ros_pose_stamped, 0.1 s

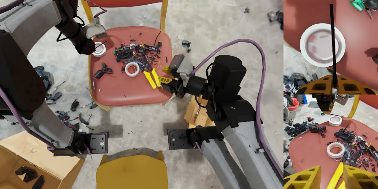R 227 -94 163, 49 77 -41, 84 -54 -1, 27. L 388 186 56, 3 -13 -99, -84 -53 5, 4. Camera 76 -4 607, 19 -3 -98, -5 -100 2
right_pose: {position: {x: 0.2269, y: -0.0937, z: 0.1632}, orientation: {x: -0.738, y: -0.402, z: -0.473, w: 0.264}}
right_gripper: {position: 0.0266}
left_pose: {position: {x: 0.3878, y: 0.1862, z: 0.0563}, orientation: {x: 0.874, y: -0.480, z: 0.045, w: 0.052}}
left_gripper: {position: 0.0042}

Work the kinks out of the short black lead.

right_gripper: {position: 0.0272}
left_pose: {position: {x: 0.3969, y: 0.1922, z: 0.0538}, orientation: {x: 0.877, y: -0.477, z: 0.042, w: 0.036}}
left_gripper: {position: 0.0000}
